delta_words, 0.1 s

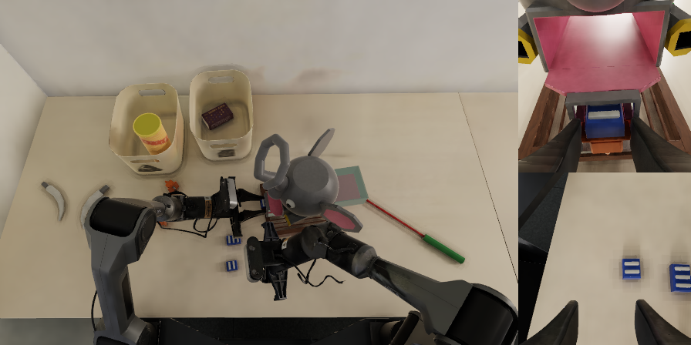R -18 779 124, -56 82 -9, -15 1 99, 37. L -10 843 296, 93 34 16, 15 5 -99, 33. Camera 915, -1 91 42, 100 1 0

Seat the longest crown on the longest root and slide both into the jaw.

R right 0 open 1 L right 2 away 1 tipaway 1 close 7
